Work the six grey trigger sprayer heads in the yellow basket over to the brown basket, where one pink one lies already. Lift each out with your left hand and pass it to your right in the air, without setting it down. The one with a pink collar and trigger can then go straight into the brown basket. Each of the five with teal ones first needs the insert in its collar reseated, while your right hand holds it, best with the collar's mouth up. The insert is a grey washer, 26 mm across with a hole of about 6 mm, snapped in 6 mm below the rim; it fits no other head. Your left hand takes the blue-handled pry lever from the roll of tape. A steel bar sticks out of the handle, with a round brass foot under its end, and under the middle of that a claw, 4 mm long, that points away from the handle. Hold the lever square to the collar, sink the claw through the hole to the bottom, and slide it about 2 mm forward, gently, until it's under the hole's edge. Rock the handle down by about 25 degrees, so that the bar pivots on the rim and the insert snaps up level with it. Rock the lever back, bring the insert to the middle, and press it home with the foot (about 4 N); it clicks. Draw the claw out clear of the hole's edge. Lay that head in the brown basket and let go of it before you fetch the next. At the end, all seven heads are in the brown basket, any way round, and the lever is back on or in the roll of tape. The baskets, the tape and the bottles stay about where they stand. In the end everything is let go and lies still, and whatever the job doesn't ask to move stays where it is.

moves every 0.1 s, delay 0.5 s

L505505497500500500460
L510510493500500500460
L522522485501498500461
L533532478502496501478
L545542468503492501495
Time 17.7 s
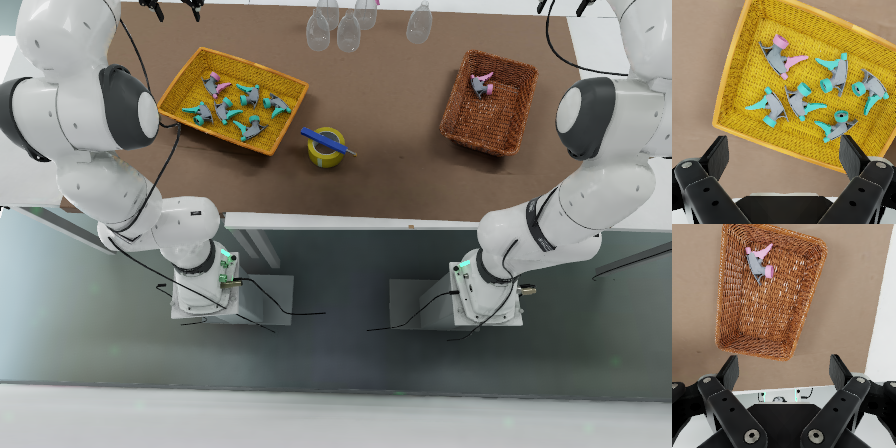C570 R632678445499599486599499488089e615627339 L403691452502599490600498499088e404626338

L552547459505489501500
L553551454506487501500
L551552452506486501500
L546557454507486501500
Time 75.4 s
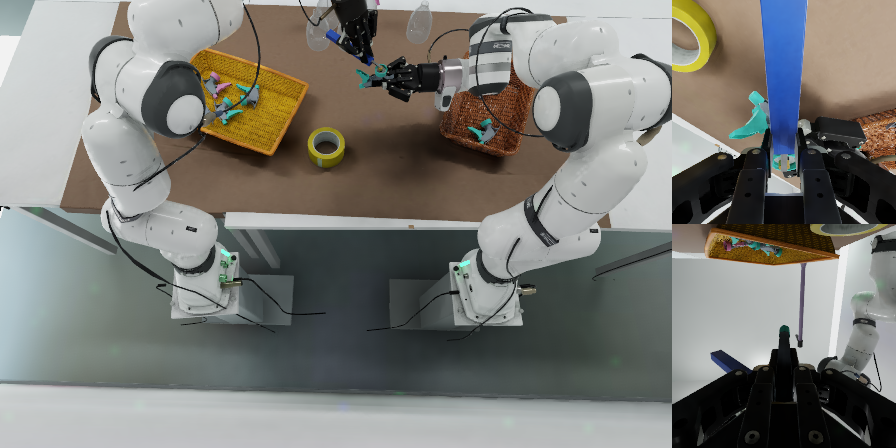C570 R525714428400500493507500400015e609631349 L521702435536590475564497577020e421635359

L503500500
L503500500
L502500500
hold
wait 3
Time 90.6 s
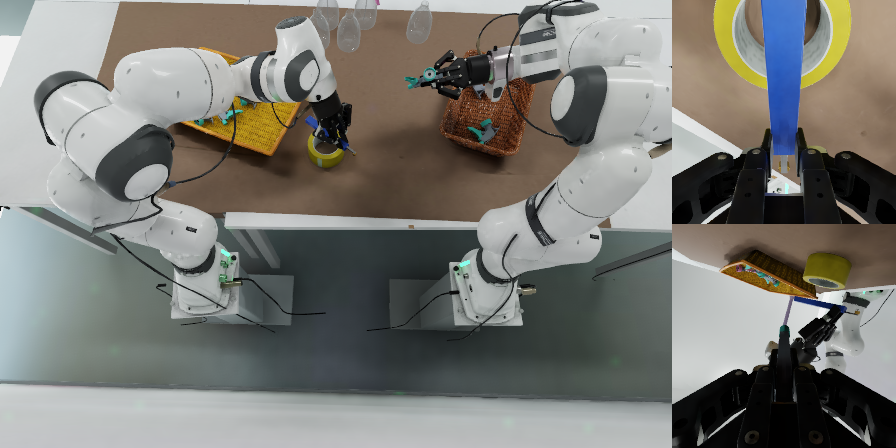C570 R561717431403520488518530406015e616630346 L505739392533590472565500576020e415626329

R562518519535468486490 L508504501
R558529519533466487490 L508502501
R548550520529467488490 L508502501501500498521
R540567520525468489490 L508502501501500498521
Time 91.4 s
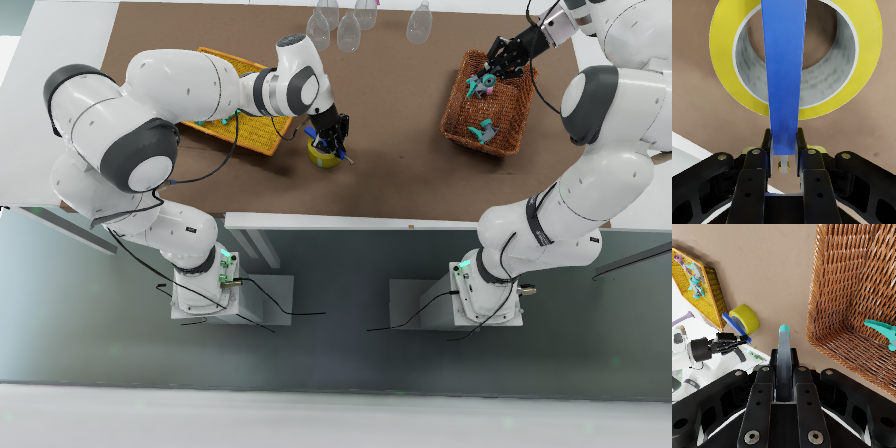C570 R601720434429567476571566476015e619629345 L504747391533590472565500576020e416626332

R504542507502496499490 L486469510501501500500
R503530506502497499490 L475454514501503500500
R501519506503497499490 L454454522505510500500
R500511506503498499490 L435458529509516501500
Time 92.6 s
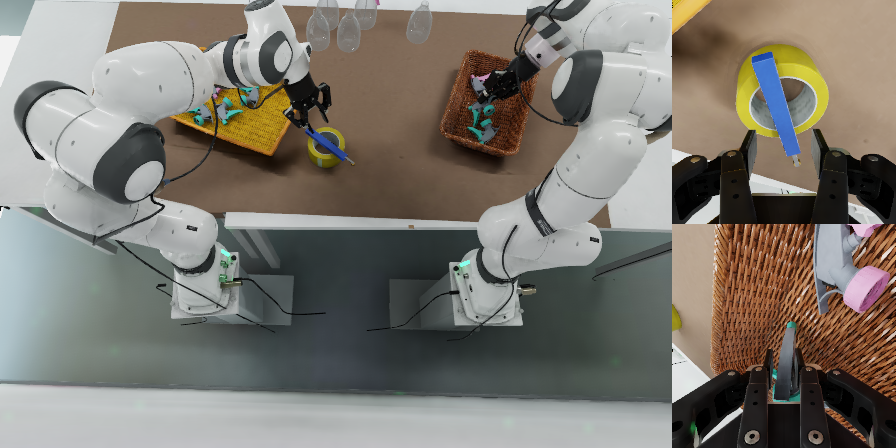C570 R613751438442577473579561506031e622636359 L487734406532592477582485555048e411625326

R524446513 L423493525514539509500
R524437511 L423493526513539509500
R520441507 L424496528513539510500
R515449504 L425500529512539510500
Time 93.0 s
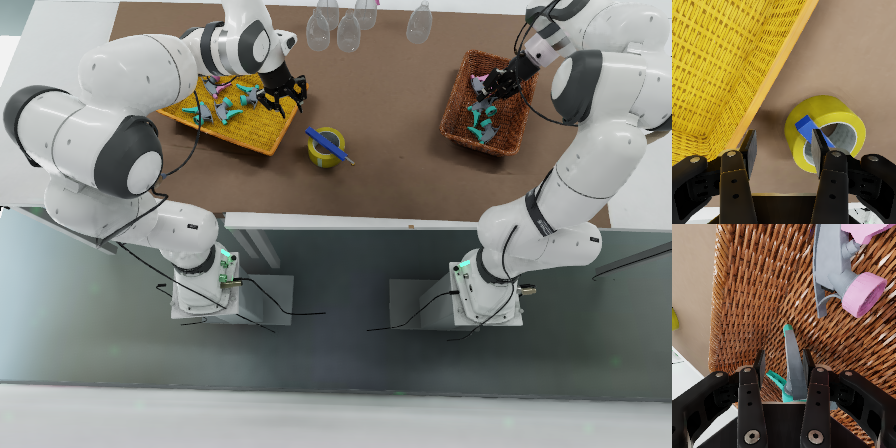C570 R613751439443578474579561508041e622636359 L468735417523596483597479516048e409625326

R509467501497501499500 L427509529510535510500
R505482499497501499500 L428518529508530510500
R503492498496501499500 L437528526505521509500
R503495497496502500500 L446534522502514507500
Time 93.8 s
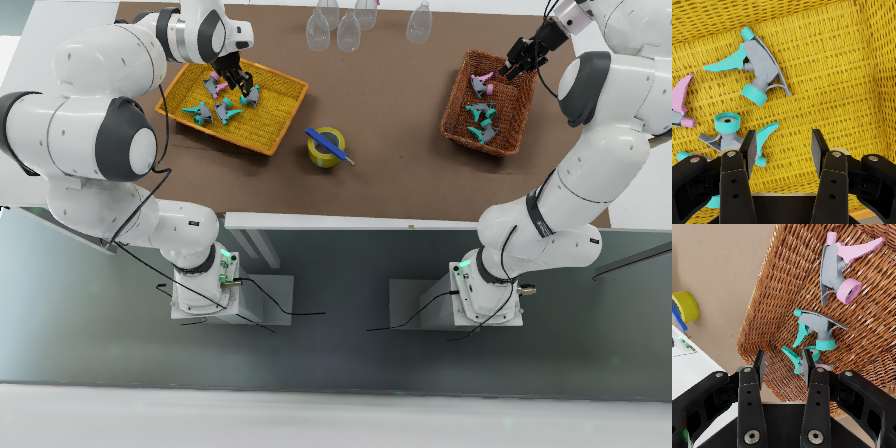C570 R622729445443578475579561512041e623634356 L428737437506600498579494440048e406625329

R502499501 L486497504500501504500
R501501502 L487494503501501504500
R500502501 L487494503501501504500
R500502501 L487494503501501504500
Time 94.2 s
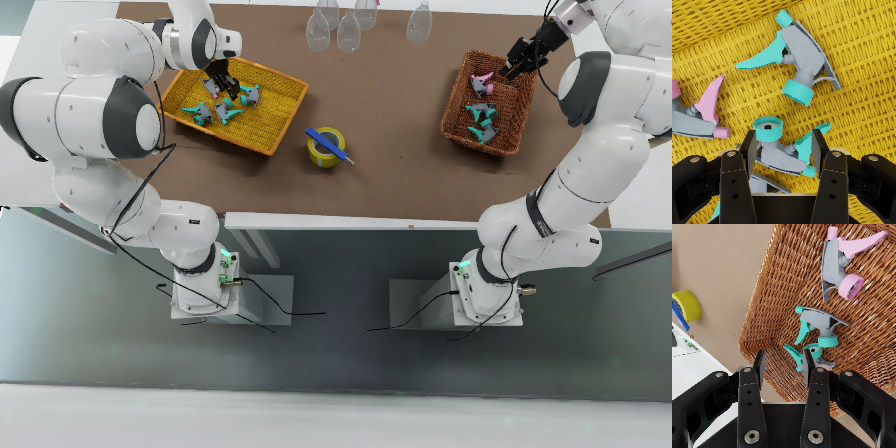C570 R622728444443578474579561510041e623635356 L419748442504600499574496433048e405626336

L489494502500500503500
L493495500
L497497498
L500498497
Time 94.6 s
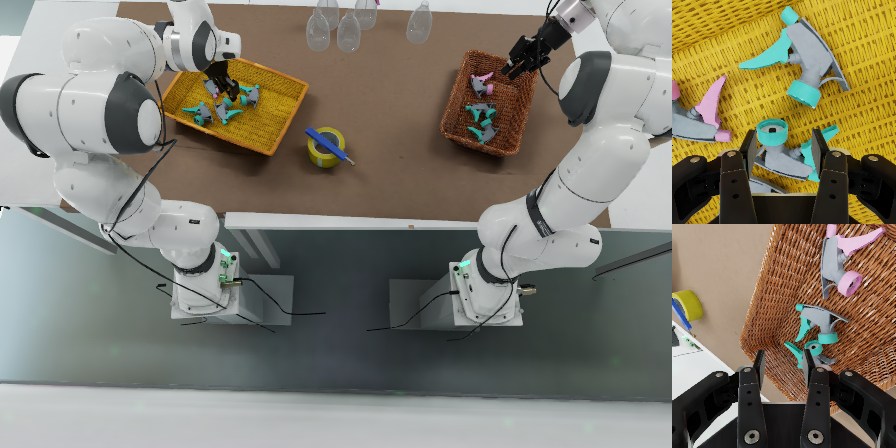C570 R622727444443578473579561509041e623635356 L418749442503600499574497433048e405626338

L501499496
L501498497
L501499498
L501499498
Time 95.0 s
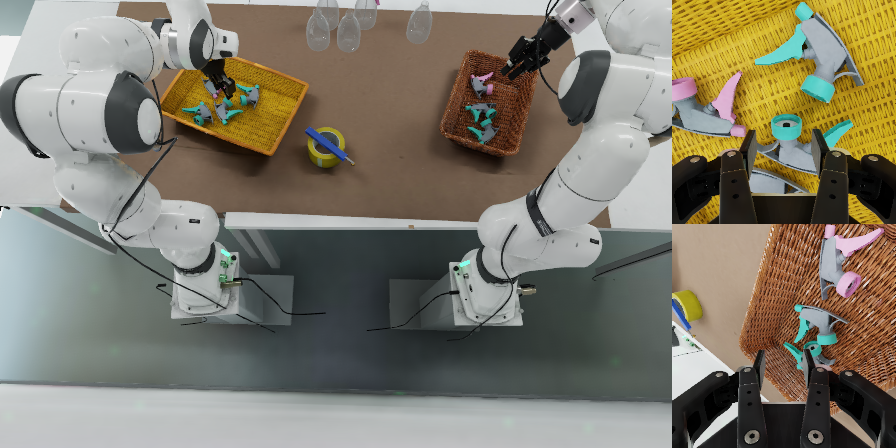C570 R622728444443577473579561509041e624635357 L415748444501600500573499432048e405626338

L501499499
hold
hold
hold
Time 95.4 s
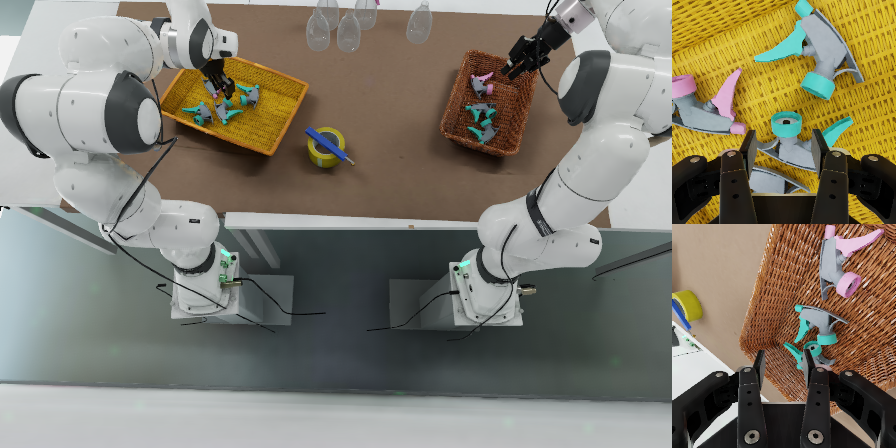C570 R622728444443577473579561509041e624635357 L415748443500600499573499432048e405626338

hold
hold
hold
L500509499
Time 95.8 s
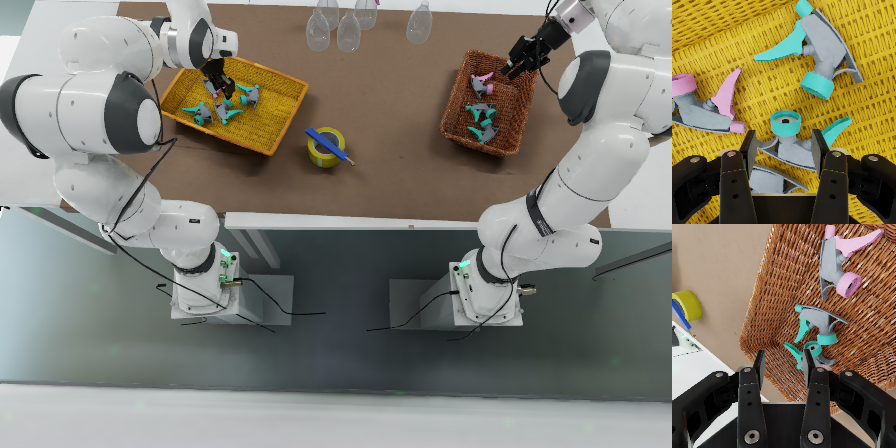C570 R622728444443577473579561509041e624635357 L415748443500600499574499432048e405626338

L500518499
L500529499
L500538501
L500538504
L500535505
L500525506
L500516507
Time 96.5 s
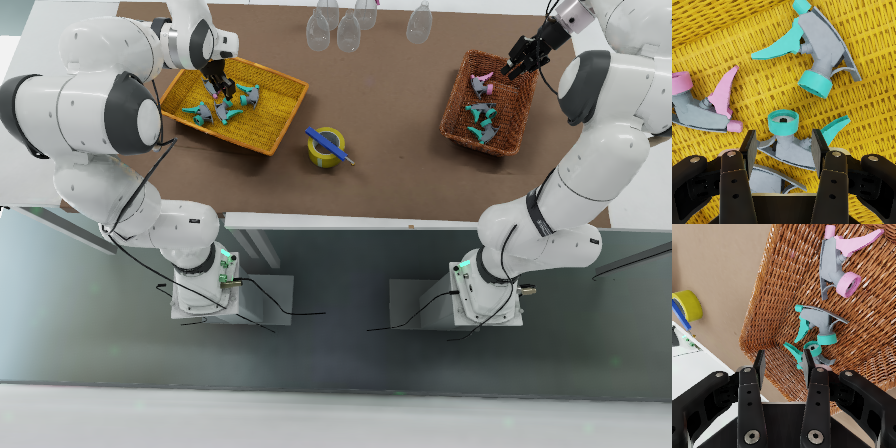C570 R622728444443577473579561509041e624635357 L415749442500600498574499432048e405626338

L500510506
L500507506
L500506506
L500506506
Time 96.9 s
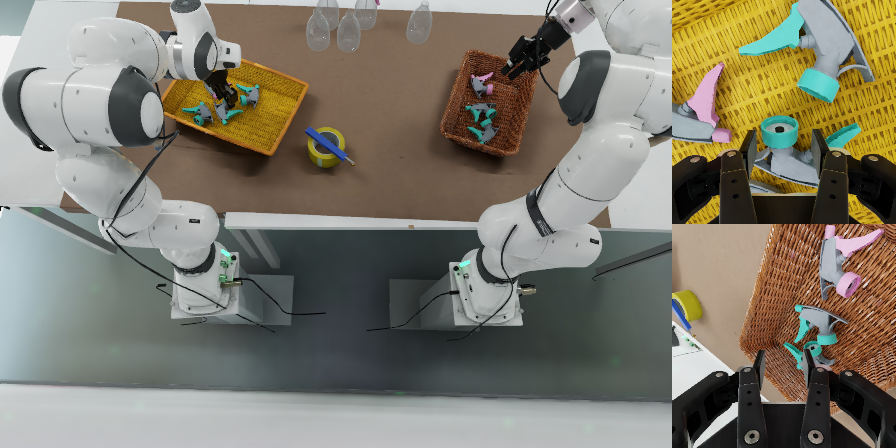C570 R622728444443577473579561509041e624635357 L415757441500600498574498432048e405627342

L500507505501500500460
L500507503501500500460
L500505502500500500460
L500502501500500500469
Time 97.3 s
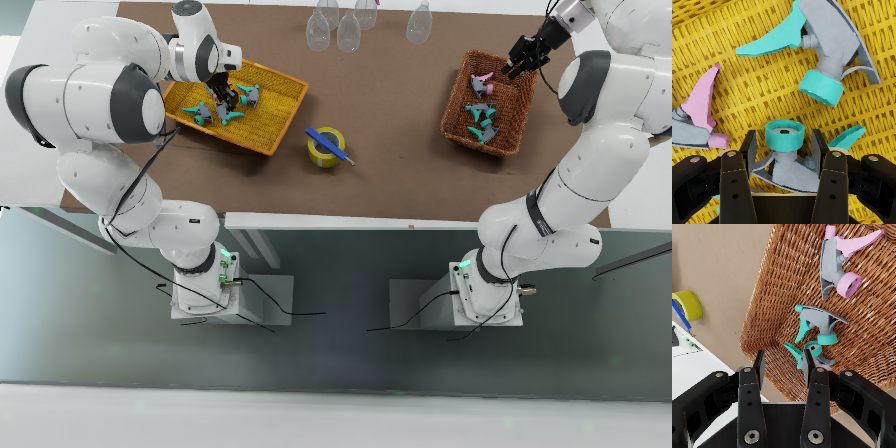C570 R622728444443578473579561509041e624635356 L415759442500600498574498432048e405627344

L500503500500500500469
L500503500500500500469
L499493500
L499484500
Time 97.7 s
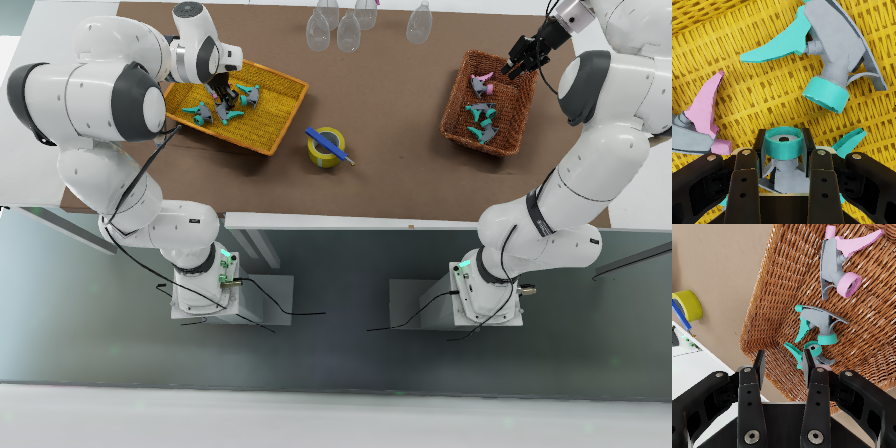C570 R622728444443578473579561509041e624635356 L415760443500600499574499432031e405627345

R492495499 L499462500
R485490499 L500439500
R466476499499500501500 L507416496500506499490
R450465500498500502500 L513402492502511498490
R433457500496499506500 L529410486504523496490
R421454502495498509500 L543424481506533494490
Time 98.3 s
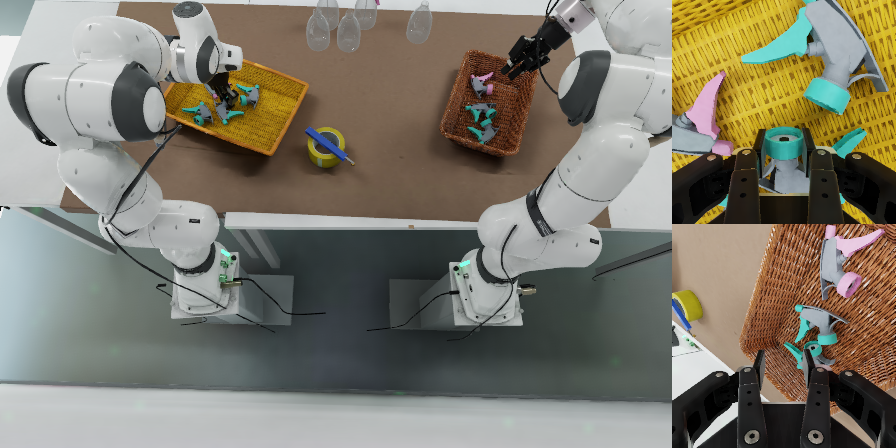C570 R622728444443577473579561509041e623635356 L415759443500600499574499432031e405627344

R415459505494498512500 L559447477507542492490
R413466508493497514500 L568464475508547490490
R412477509493497515500 L572476473509550491490
R411485511492497515500 L571482472510550491490
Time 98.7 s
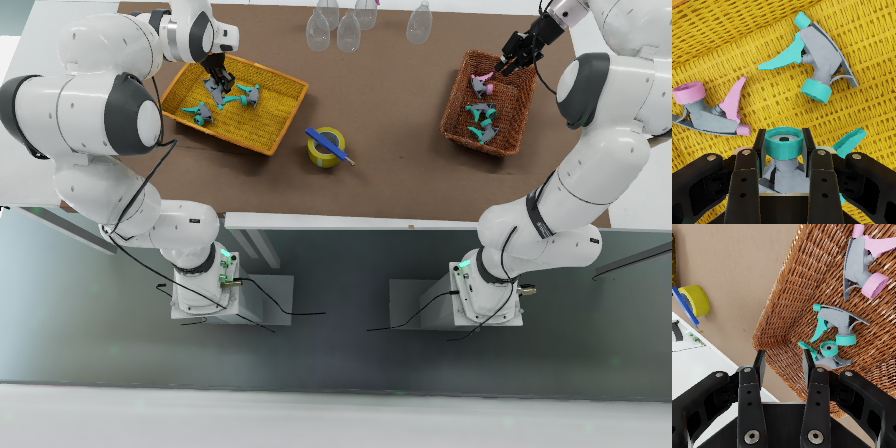C570 R613722443443577470578562511041e621634354 L416741445500600500570500429031e405626336

R410491512491497516500 L570483473513550492490
R409494514491497516500 L569482474514550492490
R409494515490497516500 L569481474516550493490
R409494516491497516500 L568480473517550494490
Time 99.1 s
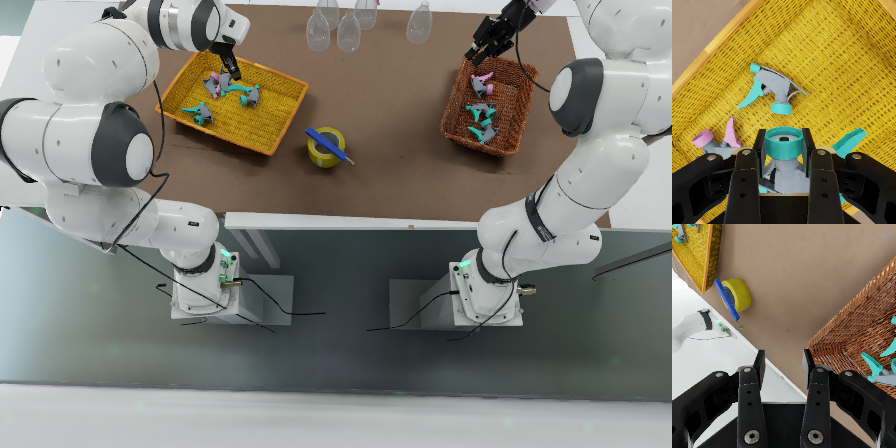C570 R588710441437569464570570513041e617632353 L432726442505600507537505407031e405624324

R409493516491497516500 L568480473518549495490
R408494516491498516500 L568480473519548496490
R409498511493499513500 L569480473518543496490
R410503507494500511500 L571479472516538497490
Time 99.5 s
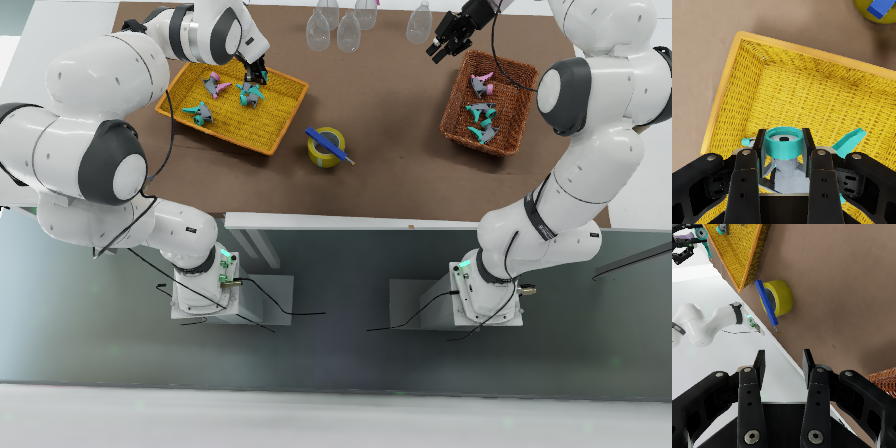C570 R560707441431557456558581513041e613635357 L452724437514598513488515402031e404624320

R421507501495502507500 L567480474511527497490
R432509496496503505500 L562481477507518497490
R450508497496504503500 L550484483504511497490
R464507498497505502500 L540486490501507497490
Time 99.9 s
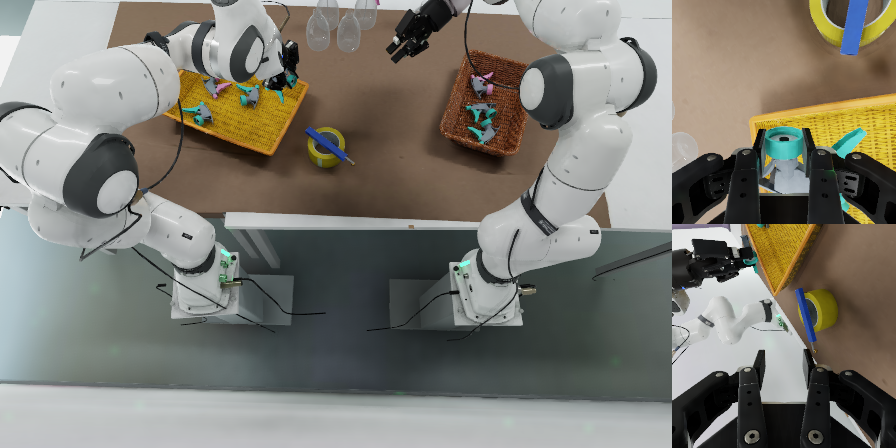C570 R533705440426543447544589511041e608640365 L473721432524595521444531424031e402625318

R479504504497506502500 L526489496500503497490
R488502508496506502500 L516490499499501497490
R493500510496506502500 L510491499
R494499511497506502500 L507491498
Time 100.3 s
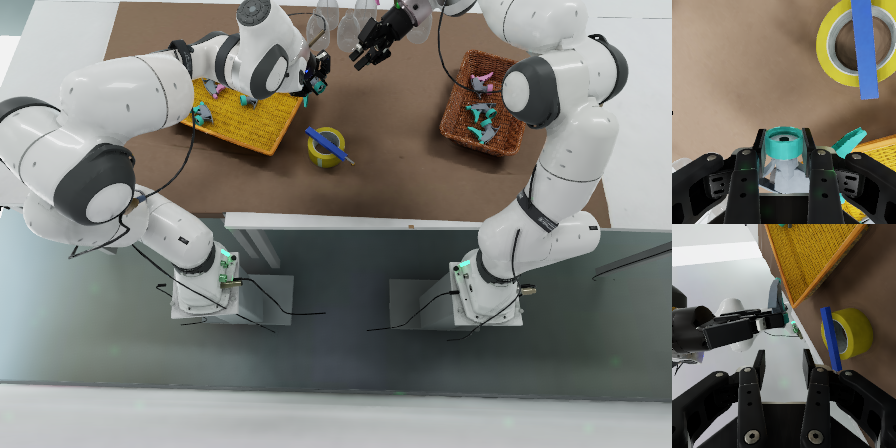C570 R510708436426537444538592511041e603644369 L492718424531592525427540445031e403625318

R494498511497506502500 L506490497
R494498511497506502500 L506490497
R496499509497504501500 L506491497
R498500507498503501500 L504493496
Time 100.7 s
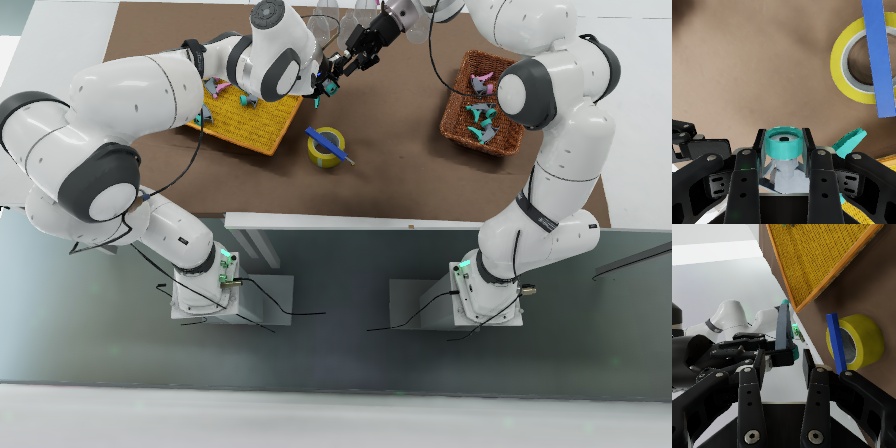C570 R504710433426536443537592511041e600644369 L498717423532591525425541448031e405624319

R499501505 L501496496
R499501503 L498498497
L497499497
L497499497
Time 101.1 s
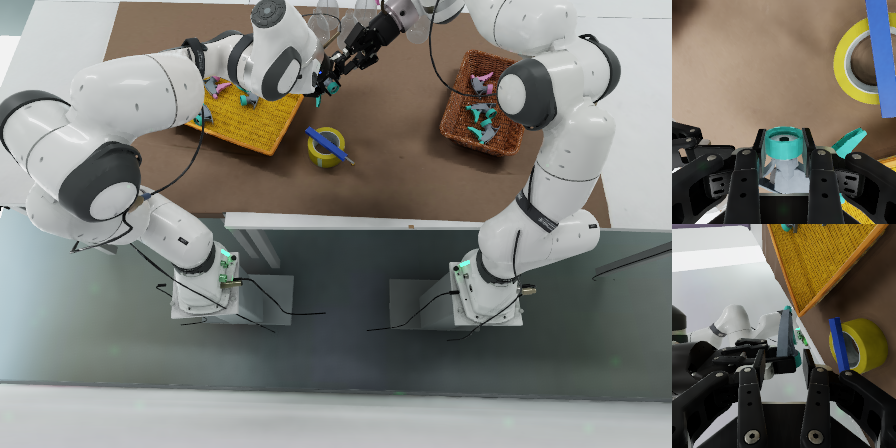C570 R503710435424535445537593508041e600644369 L500716423533591525425541448031e405624320

L498499497
L498499498
L498499499
L498499499
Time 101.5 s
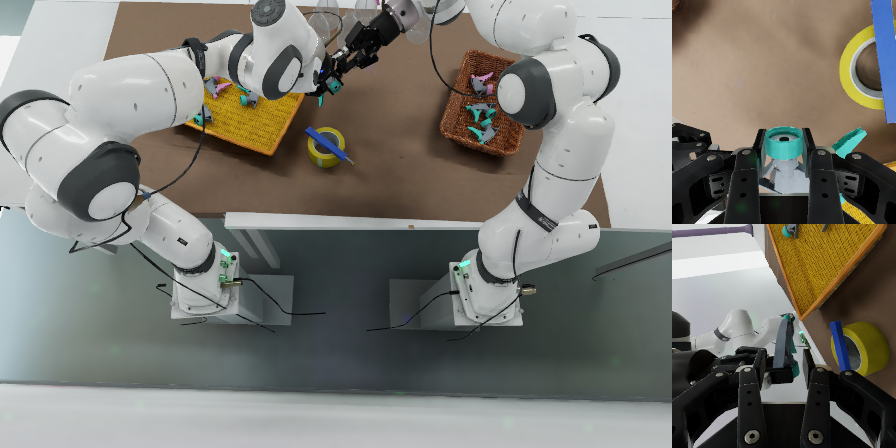C570 R503710436422533447536593506041e601645370 L501715423534591525426542448031e404624320

hold
hold
hold
hold
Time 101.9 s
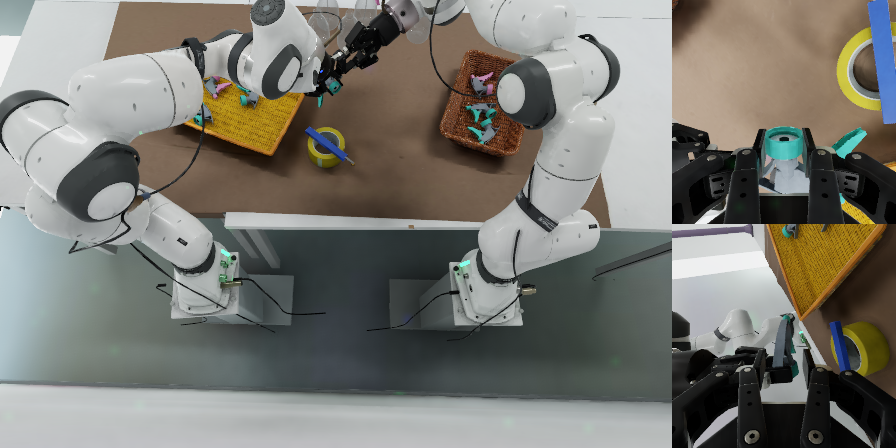C570 R503710436422533447536593506041e601645370 L501715423534591524426542447031e404624320

hold
hold
hold
hold
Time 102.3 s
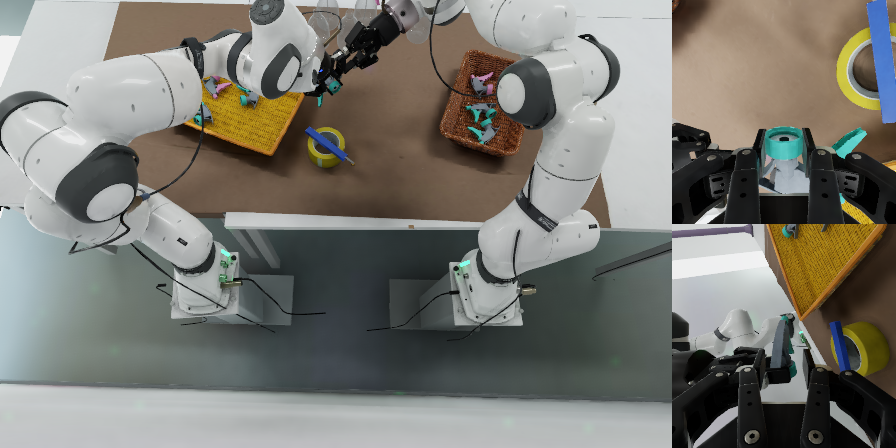C570 R503710436422533447536593506041e601645370 L500714422534591524426542448031e404624319

hold
hold
hold
hold
R494501496504498498500
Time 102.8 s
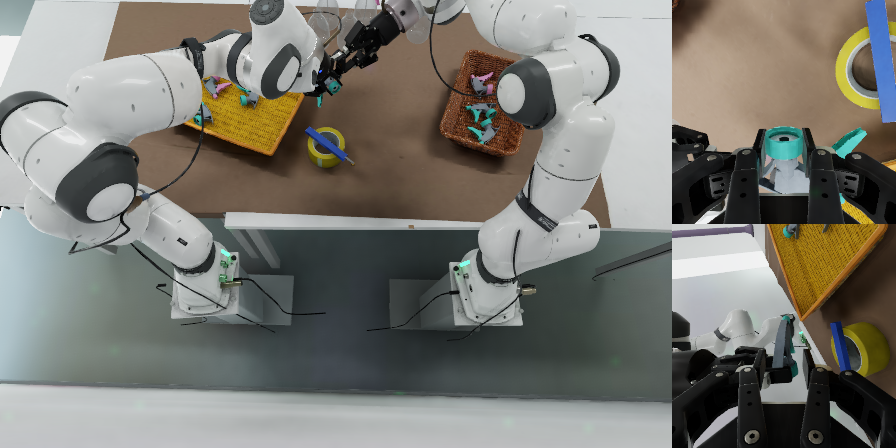C570 R503710436422533447536593506041e600645370 L500714422534591524425542448031e404624319

R489501491508497496500
R481506485515494493500
R477511479521492490500
R477513477518493492500
R480514476513495495500
R490516480508497497500
R499519485505498498500
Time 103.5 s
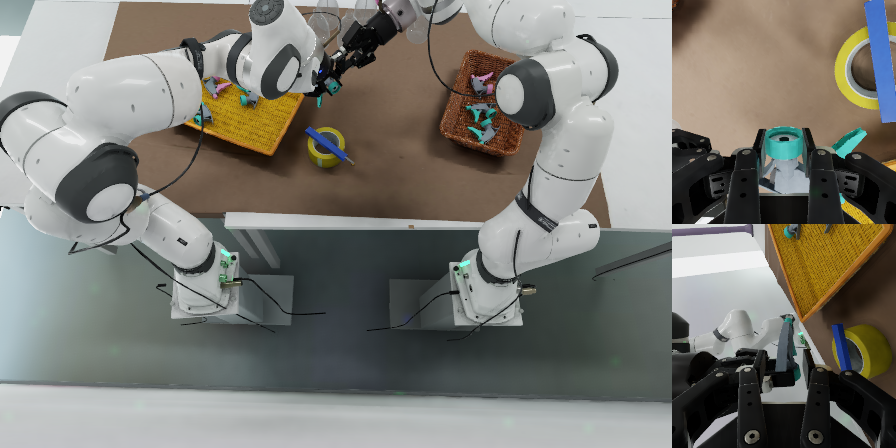C570 R500710436423535447537593509041e599645369 L500714422534591524425542448031e404624319

R507516490504498498500
R510511493504498499500
R510508495504498499500
R510507495504499499500
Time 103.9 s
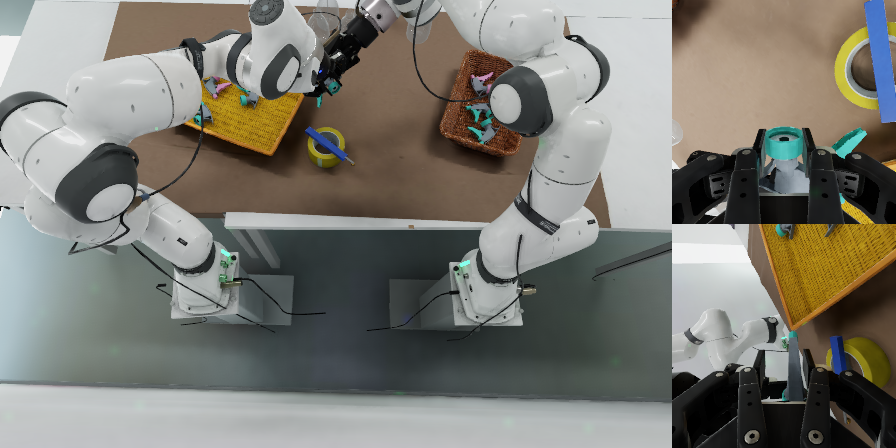C570 R490711430428547449542588523041e595643366 L500714422534591524425542448031e404624319

R510507495503499499460
R510507495503499499460
R509505495503499499461
R508502496502499499477
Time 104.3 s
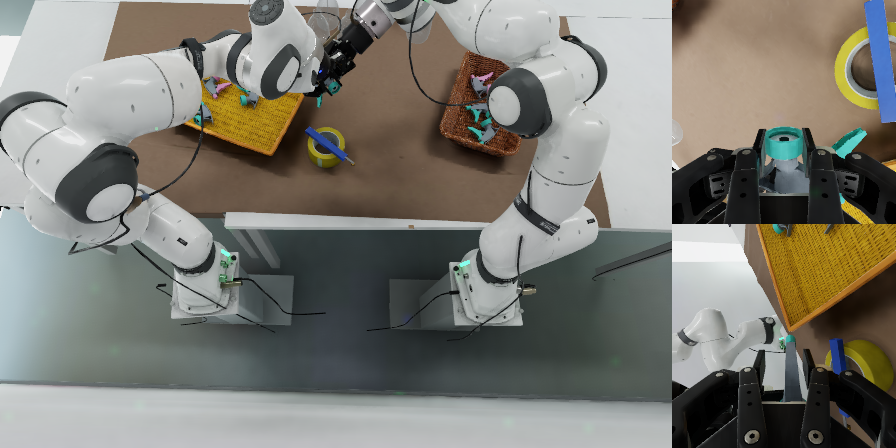C570 R488714428429548449542588524041e594643366 L500714422534591524425542448031e404624319

R506499496501499499487
R505500496501499499487
R504500496500499499487 L498501501500500501517
R503501497 L498502501500500501517
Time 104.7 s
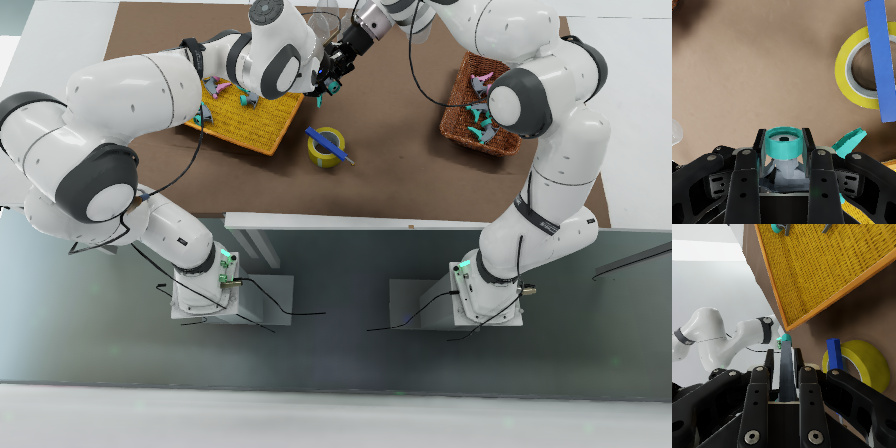C570 R489716428429549449542587525018e594643365 L500714422534591524426542448031e404624319

R503501497 L494494500500500501517
L491485497500500501509
R499497501 L486474489
R498496502 L482464481499500501500
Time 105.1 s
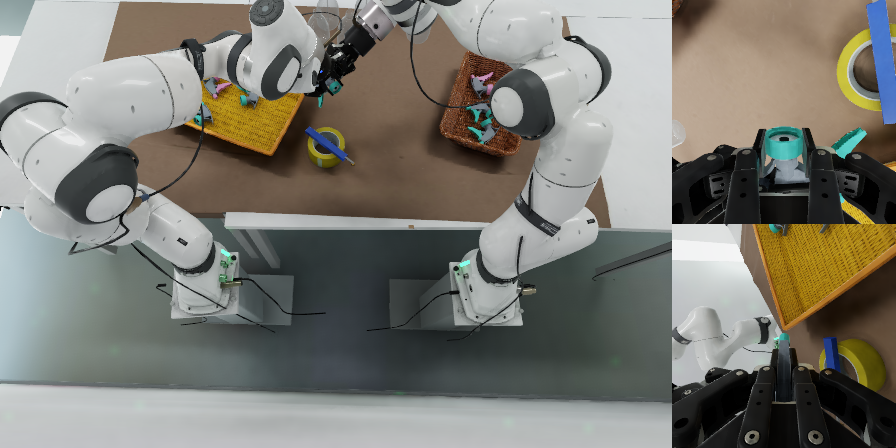C570 R490716428429550450542587527013e595642364 L501714422535591524426542448031e404624319

R498497502 L478476470495499500500
R497498502 L478493460491499499500
R502494507 L480519449483497497500
R508489512 L483538441475495496500
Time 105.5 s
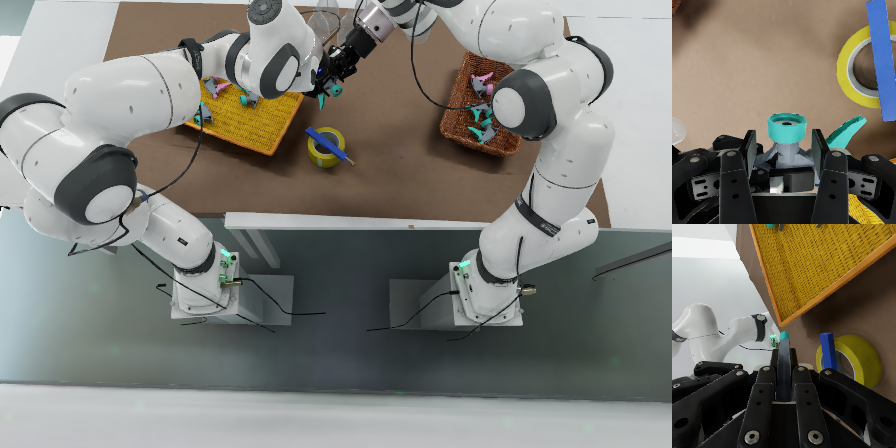C570 R491717426431551450543586528013e595641363 L500713422535591525426542448048e403625318

R522483518494507499490 L494550442472495496500
R534479523488513498490 L505553447471495497500
R536481520475525495490 L524554459471495498493
R533485513463535494490 L540556470470495500493
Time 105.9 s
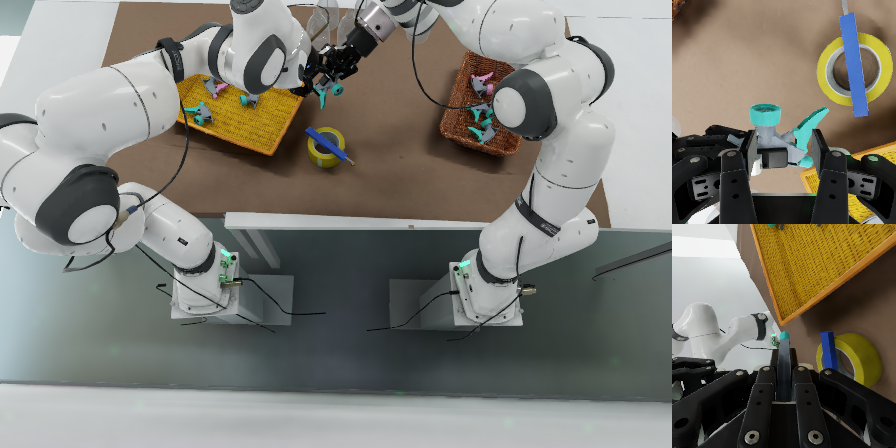C570 R491716426431551449543586527013e595641363 L493707415534592520427539444048e398625311

R529493503453540493490 L548554482475496501493
R528499496448541493490 L551552489481497502500
R528502492443539495490 L546541495488499502500
R528503492440538497490 L540531498493499501500
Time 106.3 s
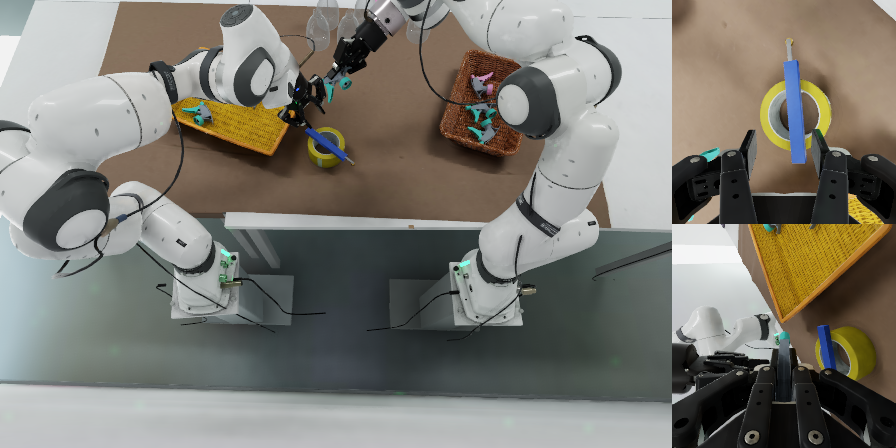C570 R498713431428549450546587519013e598640363 L488721399537593497432525431048e395626310

R528504492439535500490 L530517499497499501500
R528504491438532502490 L522506500
R527504491444526504490 L517500500
R526503491451521506490 L515498500
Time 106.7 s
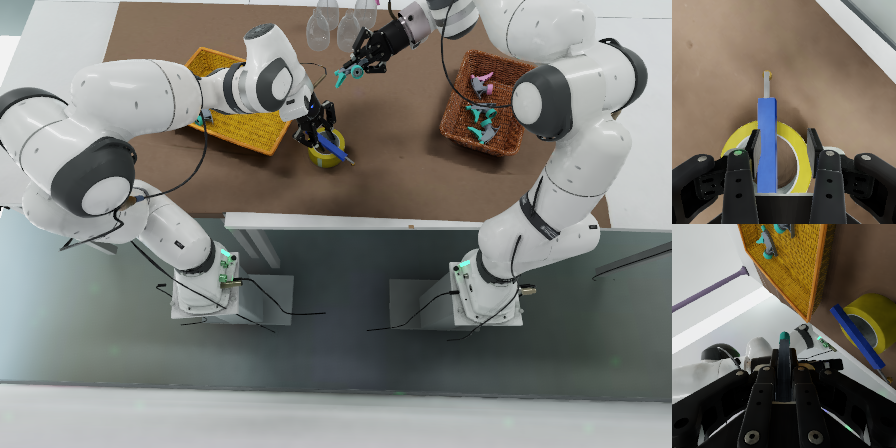C570 R508710433413532461547580461013e603636359 L496737391537590477435508425041e403624322

R523501493464514505490 L515498499
R521500495475510504490 L514499499
R514497499485506503490 L513500499
R507494502491505502490 L509502499
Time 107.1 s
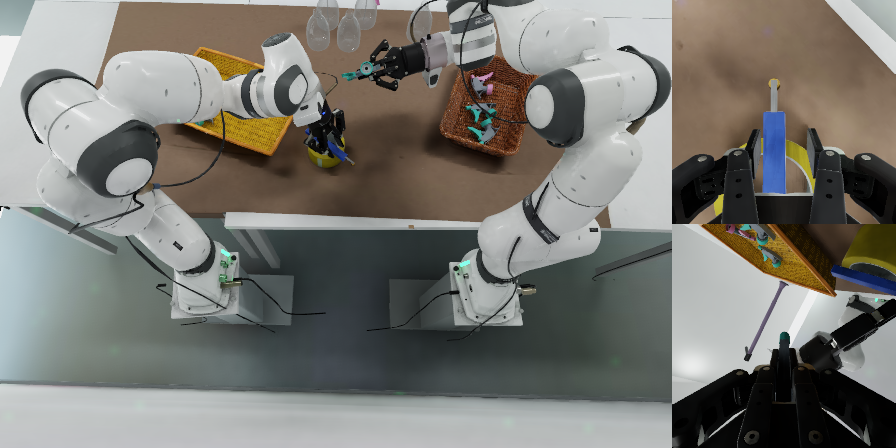C570 R516713431403512480524538411013e607633353 L501743391536590474435504424041e410625330

R501492504495504501490 L506503501
R499492505496503501490 L502503501
R498492505497503501490
R498493505497503501490
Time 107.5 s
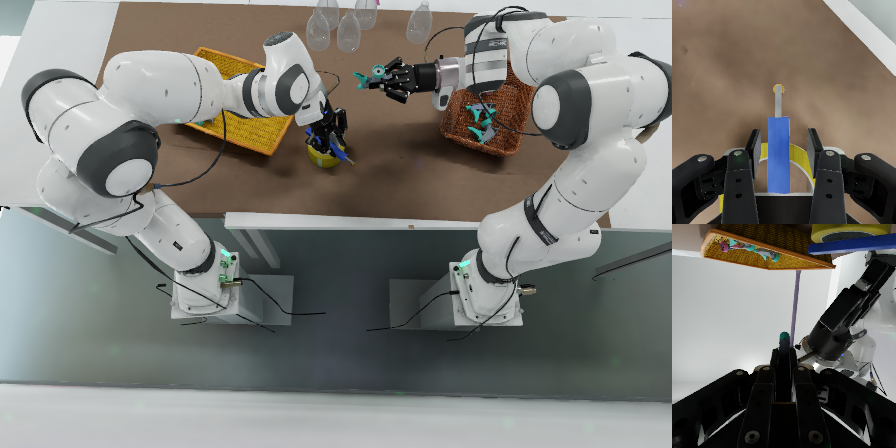C570 R524716427401502490510506401013e609631350 L503742391536590475435505424041e410625330

R499494504498502500490
R499497502 L499498500
L499498500
L498498500
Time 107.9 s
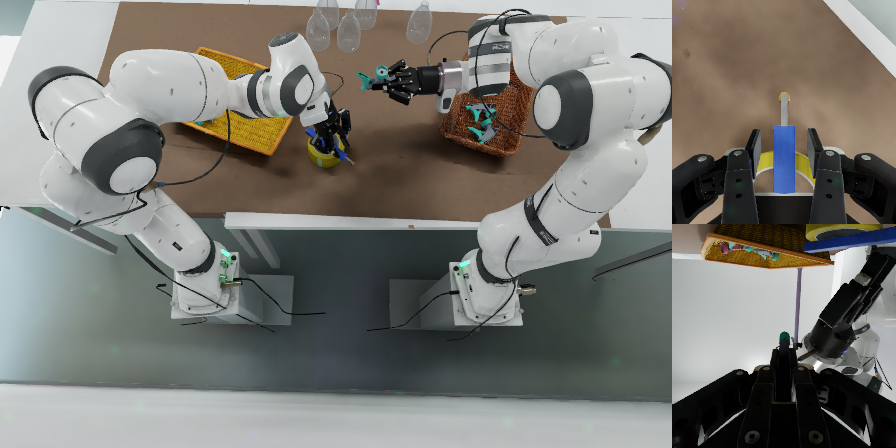C570 R525716427400501491509502400013e609631350 L505743391536590474435504424041e411625331

R499502500 L498499500
R499502501 L498499500
R499502501 L498499500
R500502501 L498499499
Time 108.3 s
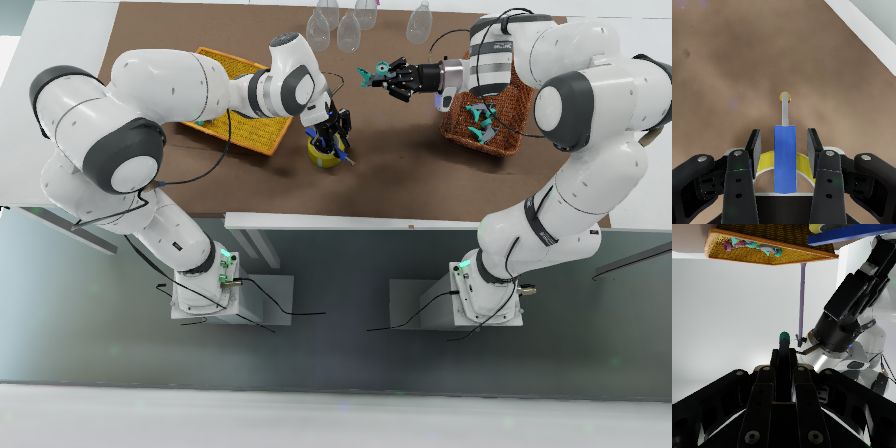C570 R525714428400500493507500400013e609631349 L506743391536590474435504424041e412625331

R500502501 L498499499
R500502501 L498499499
L498499499
L498499499
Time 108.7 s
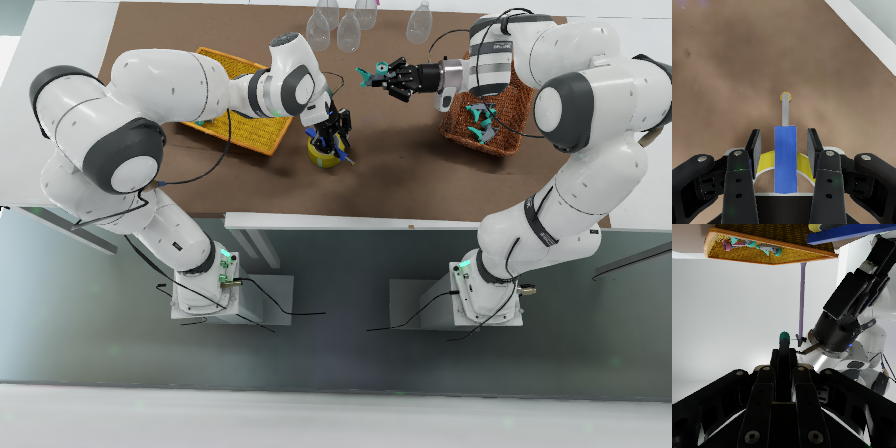C570 R525714428400500493507500400013e609630349 L506743391536590474435504424041e412625331

L498499499
L498499499
L498499499
L498500499
L498500499
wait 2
L500504499
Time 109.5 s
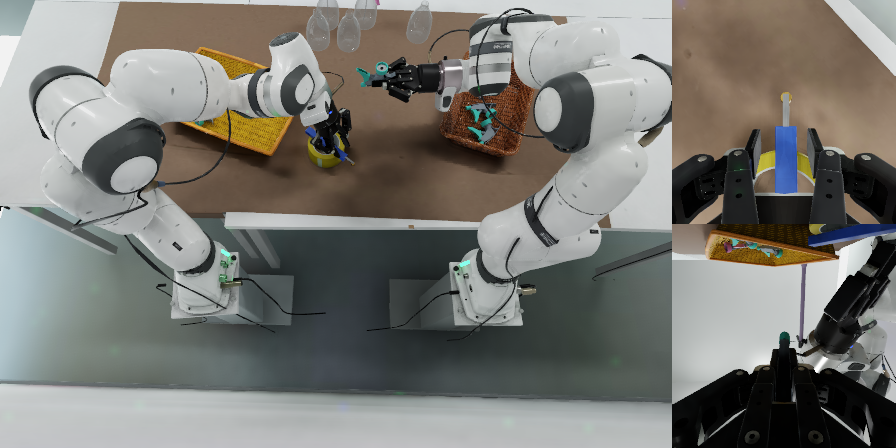C570 R525714428400500494506500400013e609630349 L506743391536590474436504424041e411625331

L500509500498500501500
L501513500497500501500
L502516501496500502500
L503517502497500502500
L504517503497500502500
L505514503
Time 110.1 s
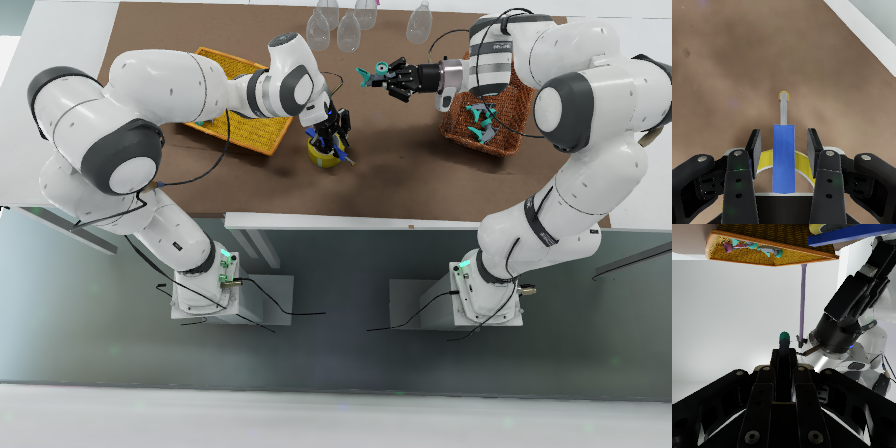C570 R525714428400500494506500400013e609630349 L505743391536590474436504424041e411625331

L506510504
L506507505
L507506506
L507506506
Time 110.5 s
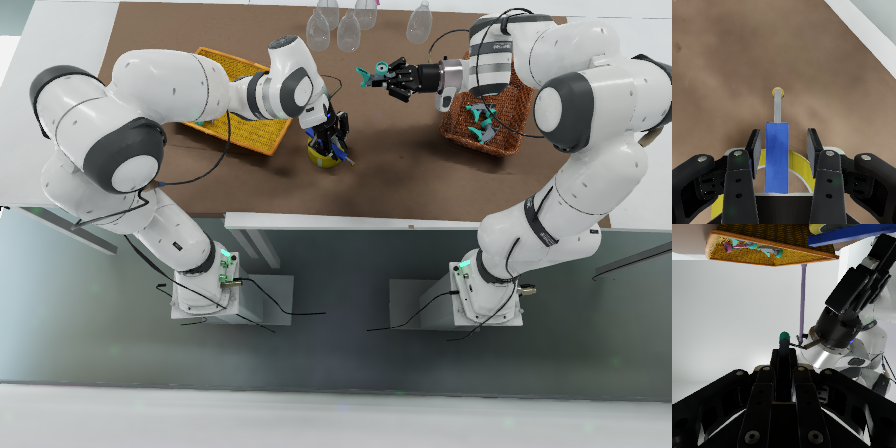C570 R525714428400500494506500400013e609630349 L504746390535590473436502423041e412625332

L507505506
L506504505
L504503504
L502501502500501500460
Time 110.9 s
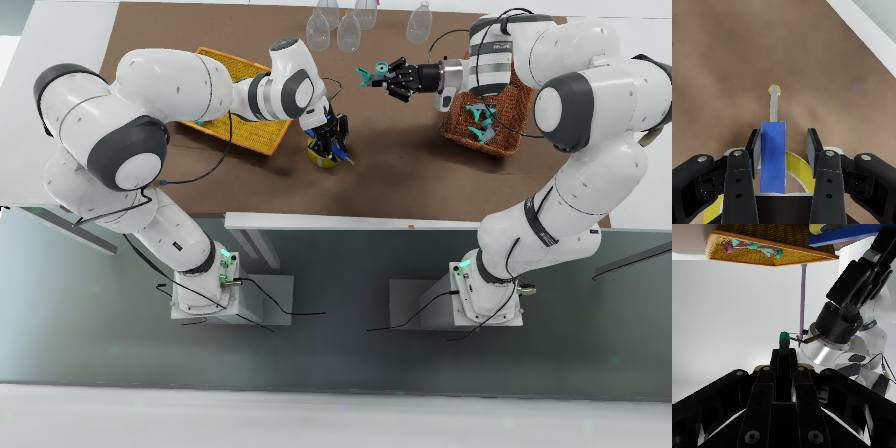C570 R525714428400500494506500400013e609630349 L504747389534590472436500423041e413626333

L500500500500501499460
L499499499500501499461
L498498498500501499479
L498498498500501500481
